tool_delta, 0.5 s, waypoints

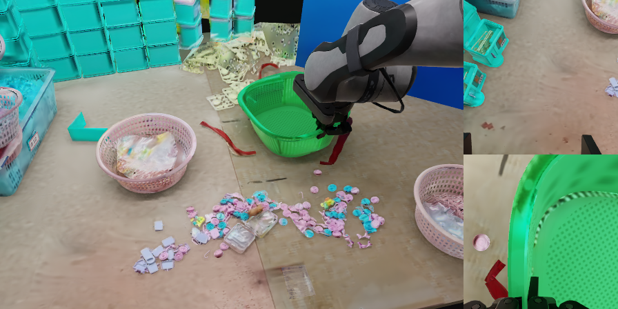R 217 620 691, -12 98 17, -48 -21 85, 6. L -362 330 212, -9 90 44, 98 1 19, 88. Camera 712, 0 71 70, 100 0 0

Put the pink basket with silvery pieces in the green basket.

R494504500500498500530
